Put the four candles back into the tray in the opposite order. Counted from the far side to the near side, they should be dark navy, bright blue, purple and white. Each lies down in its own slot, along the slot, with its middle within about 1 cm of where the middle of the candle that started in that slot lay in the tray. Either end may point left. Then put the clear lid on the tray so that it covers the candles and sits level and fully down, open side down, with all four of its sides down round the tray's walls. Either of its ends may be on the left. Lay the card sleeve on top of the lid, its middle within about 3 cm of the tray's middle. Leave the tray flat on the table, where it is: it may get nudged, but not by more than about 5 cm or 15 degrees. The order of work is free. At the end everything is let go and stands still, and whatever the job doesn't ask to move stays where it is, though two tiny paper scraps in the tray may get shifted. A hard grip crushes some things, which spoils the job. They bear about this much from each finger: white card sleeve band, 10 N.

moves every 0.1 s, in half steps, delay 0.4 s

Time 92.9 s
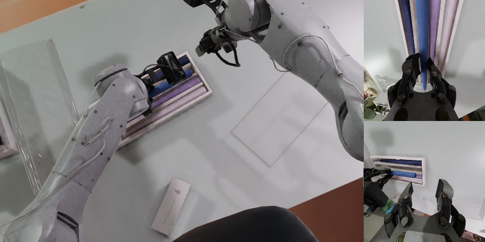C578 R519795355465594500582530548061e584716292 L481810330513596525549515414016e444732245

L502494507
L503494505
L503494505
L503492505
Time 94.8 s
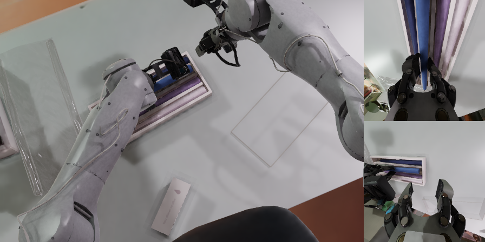C578 R519795355465594500582530548061e584716292 L482813333507597524548517414016e451730248

L500502502500498502513
L498500500500500500510
hold
hold
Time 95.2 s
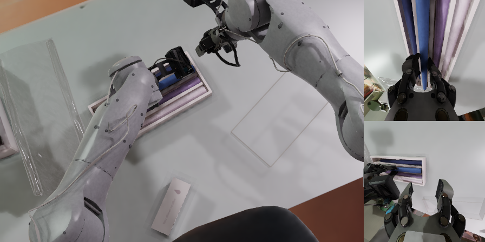C578 R519795355465594500582530548061e584716292 L483814334506597523548517414017e455729250

hold
hold
hold
hold
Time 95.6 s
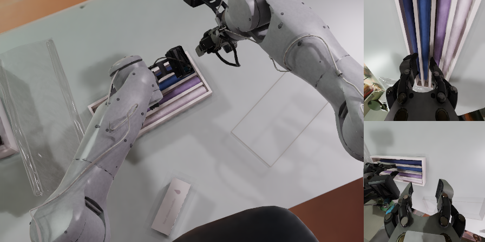C578 R519795355465594500582530548061e584716292 L483814334505597523548518414027e455729250

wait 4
R530506497 L522490487500498500540
R559510494 L542480473502498499540
R559512496 L543480477505500497540
R559514496501498502500 L542490473510496494540
R564516491503492505500 L551494467513492491530
R580518491501494504500 L562496458513494491515
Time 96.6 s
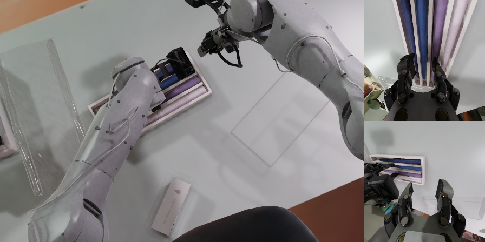C578 R522795355465594500582530549061e587716292 L485813332505597523549518415049e454730249

R580518493501494504500 L561494459515494491500
R578518492501494504500 L561496459515494491500
R576516492501494504500 L560498457515494491500
R578516492503494505500e549514475 L560496457515494491500
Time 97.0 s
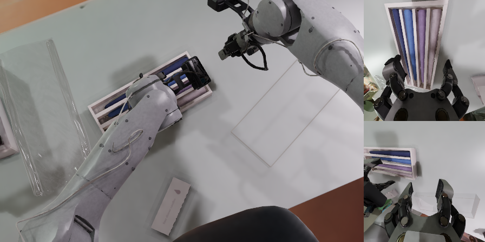C578 R534797354463593500580532552061e598717290 L495811327508595531553522418099e449736243

R578516492503494505500e545516474 L560496457515494491500
R575518489501494506500 L562496458515494491500e513536462
R574518491501494504500 L562498458515494491500e517536463
R580518495501496504500 L564496458513494491500
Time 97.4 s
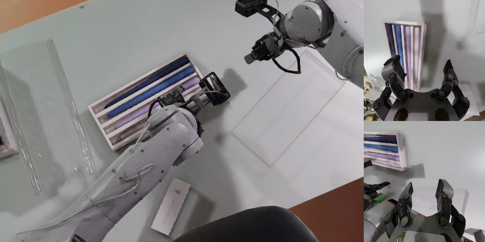C578 R549800353460591500575533557061e609717287 L507809319512590542559527424100e447743237

R580516495501494504500 L563494460513496491500
R578516494501496504500 L556494464512496493500
R569514494501496504500 L544498470510496494500
R559514494501496502500 L534498478508498494500
